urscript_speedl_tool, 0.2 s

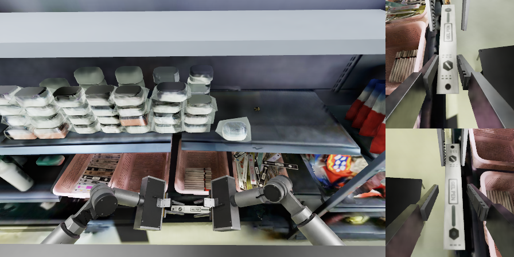R 14 701 279, -66 74 15, 2 -19 98, 41. L -48 709 283, 71 69 12, -2 20 -98, 25. Base. Camera 871, 0 70 71, 100 0 0

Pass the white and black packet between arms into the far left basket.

speedl(in_tool([0.031, 0.028, -0.122, -0.03, 0.02, -0.01]), a=5) # right
rq_move(139) # right
speedl(in_tool([0.000, 0.000, 0.000, 0.00, 0.00, 0.00]), a=5) # left
rq_move(212) # left
set_base([0.000, 0.000, 0.00])
